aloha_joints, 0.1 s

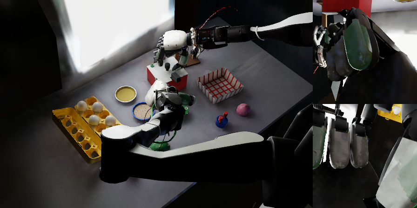R joints -22 -82 96 -55 25 -6, 556 -16 109, -24 59 -77, -73 -63 -26, 40, tips 36 103 79, 40 38 84, 23 72 13, 39 70 1, 56 70 -11. L joints 34 -50 34 -83 -42 84, 369 54 151, 5 -96 -29, 96 13 -26, 80, tips 19 -126 78, 19 -20 83, 15 -74 14, 32 -74 2, 48 -75 -9. Camera -154 505 959, 52 -34 -78, -55 -84 0
[0.586, -0.871, 0.592, -1.456, -0.727, 1.465, 0.84, 0.019, -0.126, 0.078, 0.019, -0.020, 0.083, 0.015, -0.074, 0.014, 0.032, -0.074, 0.002, 0.048, -0.075, -0.009, -0.384, -1.434, 1.677, -0.961, 0.437, -0.109, 0.42, 0.036, 0.103, 0.079, 0.040, 0.038, 0.084, 0.023, 0.072, 0.013, 0.039, 0.070, 0.001, 0.056, 0.070, -0.011]

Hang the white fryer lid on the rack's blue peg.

[0.586, -0.871, 0.592, -1.456, -0.727, 1.465, 0.81, 0.019, -0.126, 0.078, 0.019, -0.020, 0.083, 0.015, -0.074, 0.014, 0.032, -0.074, 0.002, 0.048, -0.075, -0.009, -0.390, -1.445, 1.691, -0.964, 0.450, -0.106, 0.00, 0.037, 0.093, 0.076, 0.040, 0.048, 0.081, 0.023, 0.072, 0.013, 0.039, 0.070, 0.001, 0.056, 0.070, -0.011]
